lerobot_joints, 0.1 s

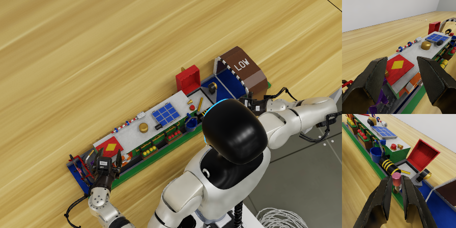R joints 22 -74 39 4 30 -46 6, 204 -205 114, 73 58 -37, 68 -67 30, 13. L joints 11 48 -5 5 -39 -10 -45, 289 176 152, 70 -69 -19, -71 -71 -1, 45. Camera -308 417 1554, 37 -29 -88, -62 -79 0
{"right_j1.pos": 21.9, "right_j2.pos": -73.6, "right_j3.pos": 38.5, "right_j4.pos": 3.7, "right_j5.pos": 30.1, "right_j6.pos": -46.0, "right_j7.pos": 6.0, "right_grip.pos": 17, "left_j1.pos": 10.6, "left_j2.pos": 47.8, "left_j3.pos": -4.9, "left_j4.pos": 5.5, "left_j5.pos": -38.8, "left_j6.pos": -9.7, "left_j7.pos": -45.0, "left_grip.pos": 56}

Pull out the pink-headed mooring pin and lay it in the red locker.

{"right_j1.pos": 13.6, "right_j2.pos": -78.2, "right_j3.pos": 38.5, "right_j4.pos": -1.4, "right_j5.pos": 28.6, "right_j6.pos": -34.9, "right_j7.pos": 9.7, "right_grip.pos": 0, "left_j1.pos": 10.6, "left_j2.pos": 47.8, "left_j3.pos": -4.9, "left_j4.pos": 5.5, "left_j5.pos": -38.8, "left_j6.pos": -9.7, "left_j7.pos": -45.0, "left_grip.pos": 57}
